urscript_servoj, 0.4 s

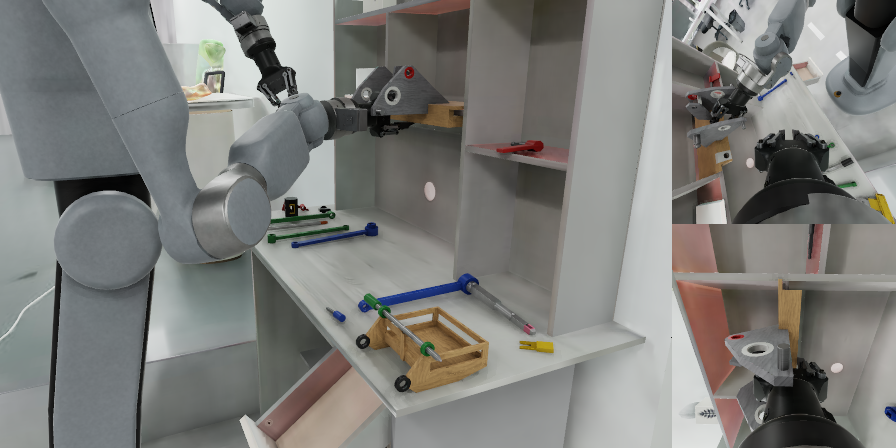R joints -46 85 -18 96 97 33 19, 627 88 331, 97 25 0, 0 0 -100, 41. L joints 81 44 -24 -123 -37 -13 26, 399 213 310, 27 -44 -86, -79 41 -46, 18. Camera 25 -881 410, 38 88 -28, 92 -40 0
servoj([-0.8115, 1.4889, -0.3168, 1.6775, 1.6931, 0.5737, 0.3372]) # right
rq_move(152) # right
servoj([1.4166, 0.7664, -0.4183, -2.1437, -0.6397, -0.2259, 0.4516]) # left
rq_move(210) # left

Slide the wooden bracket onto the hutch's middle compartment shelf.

servoj([-0.7870, 1.4869, -0.3211, 1.6548, 1.7132, 0.5765, 0.3303]) # right
rq_move(255) # right
rq_move(211) # left
